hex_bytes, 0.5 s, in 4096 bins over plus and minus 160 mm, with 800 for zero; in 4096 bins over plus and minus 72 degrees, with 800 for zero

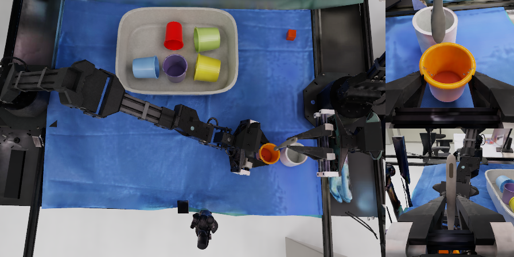R 232 675 112, -100 1 3, 3 -2 100, 11. L 216 857 108, 87 44 -21, -23 -1 -97, 48. Camera 896, 0 98 21, 100 0 0

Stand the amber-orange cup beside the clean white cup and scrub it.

7FE7FD7FF800800800FFF7F47FF7FC800800800EFF
